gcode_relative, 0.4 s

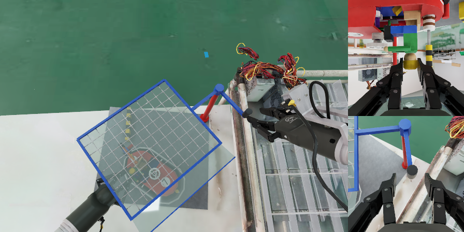R 663 -229 361, 53 36 -77, 56 -83 0, 45. L 514 147 144, 70 -55 -45, 62 78 1, 22. Camera 447 23 918, 34 -3 -94, 3 -100 4

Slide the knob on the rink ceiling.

T1 G91 G1 X-8.9 Y-5.7 Z12.8 A0.0 B0.0 C0.0 S44.8
T2 G91 G1 X11.3 Y-4.7 Z-0.7 A0.0 B0.0 C0.0 S0.0
